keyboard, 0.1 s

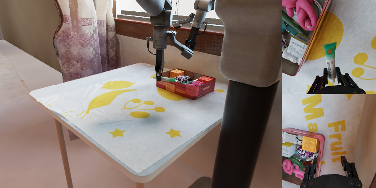R 257 241 1134, -26 96 -9, 59 23 77, 56. L 83 295 868, 2 99 13, -30 14 -94, 19. Camera 384, 0 40 92, 100 0 0

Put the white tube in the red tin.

L> d4 w11 i1 e2 x12
